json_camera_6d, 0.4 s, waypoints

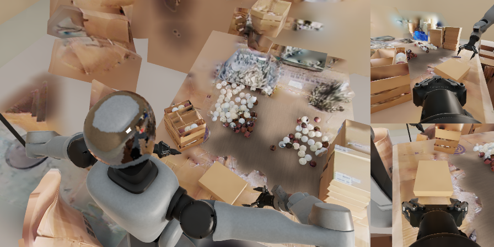R 306 360 1248, -51 12 85, 65 -60 48, 102. L -28 154 1324, 92 21 34, 8 73 -68, 0. Camera 1273, 0 -62 -78
{"right": {"position": [0.306, 0.360, 1.248], "rotation": [-0.566, -0.794, -0.223, 0.647, -0.595, 0.476], "gripper": 0.102}, "left": {"position": [-0.028, 0.154, 1.324], "rotation": [0.387, -0.648, -0.657, 0.081, 0.733, -0.675], "gripper": 0.000}}

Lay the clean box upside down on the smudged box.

{"right": {"position": [0.306, 0.360, 1.248], "rotation": [-0.565, -0.794, -0.223, 0.648, -0.595, 0.476], "gripper": 0.102}, "left": {"position": [0.048, 0.197, 1.348], "rotation": [0.355, -0.628, -0.693, -0.011, 0.738, -0.675], "gripper": 0.000}}
